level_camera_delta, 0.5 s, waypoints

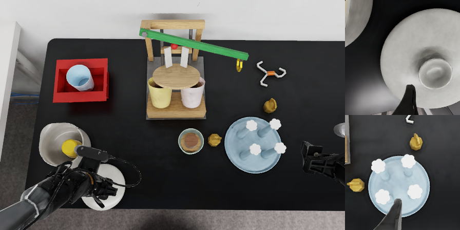R 316 532 84, 6 84 54, 99 0 -11, 86. L -209 766 26, 0 100 1, 96 0 -27, 63. Camera 859, 0 96 28, 100 0 0

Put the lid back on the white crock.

R500500500500500500499 L496555494499499501499
